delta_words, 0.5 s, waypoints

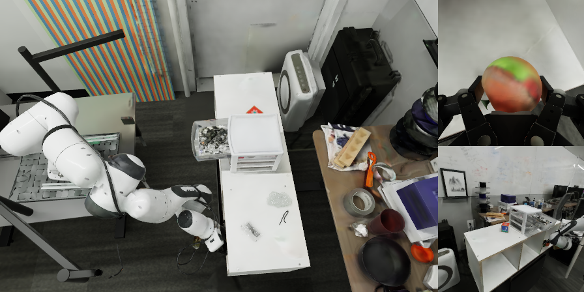R 58 1358 192, 58 81 -13, -28 5 -96, 71. Camera 1403, -1 89 45, 100 1 0

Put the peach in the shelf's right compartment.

R right 16 down 18 away 3 tipnear 1 ccw 3 tipright 1 open 13
